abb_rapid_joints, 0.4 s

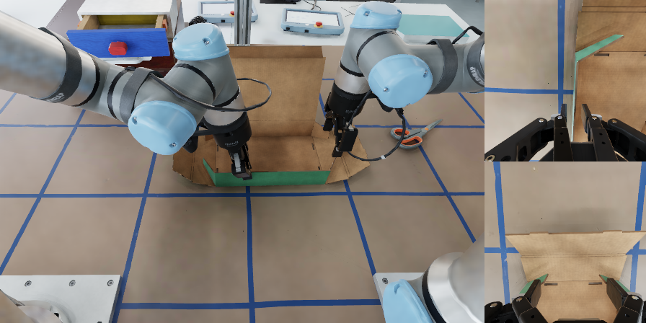R joints 94 -83 127 -135 -90 93, 429 -214 56, -1 0 -100, -100 -3 1, 88. L joints -115 -97 -129 -35 78 -118, 333 3 65, 2 -25 -97, 100 3 1, 24. Camera -78 32 577, 65 -3 -76, -2 -100 2
T_ROB_R: MoveAbsJ [93.9,-82.9,127.0,-135.3,-90.5,92.5], vmax, fine, tool0;
T_ROB_R: g_MoveTo 87.6;
T_ROB_L: MoveAbsJ [-115.2,-97.5,-129.3,-35.2,77.7,-118.1], vmax, fine, tool0;
T_ROB_L: g_MoveTo 24.4;

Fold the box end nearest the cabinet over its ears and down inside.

T_ROB_R: g_MoveTo 87.3;
T_ROB_L: MoveAbsJ [-107.4,-87.4,-132.4,-39.5,75.7,-90.4], vmax, fine, tool0;
T_ROB_L: g_MoveTo 17.7;
